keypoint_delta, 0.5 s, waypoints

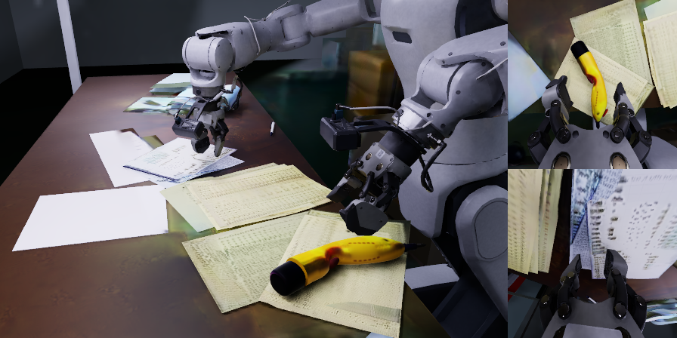R -112 394 1001, -2 100 -3, -87 0 49, 42. L 136 319 560, -60 80 -9, -15 -1 99, 79. Camera 433, 0 40 91, 100 0 0

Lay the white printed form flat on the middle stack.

R498521496468499530542499488 L487460489503505502505503493
